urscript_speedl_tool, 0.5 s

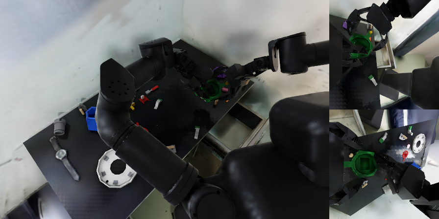R 224 638 535, -63 77 9, -32 -36 87, 94. L 190 619 492, 60 79 -12, -65 40 -64, 7. Camera 767, 1 83 56, 100 -1 0

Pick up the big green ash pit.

speedl(in_tool([0.000, -0.001, 0.025, 0.00, 0.00, 0.00]), a=5) # right
rq_move(0) # right
speedl(in_tool([0.000, 0.000, 0.000, 0.00, 0.00, 0.00]), a=5) # left
rq_move(255) # left
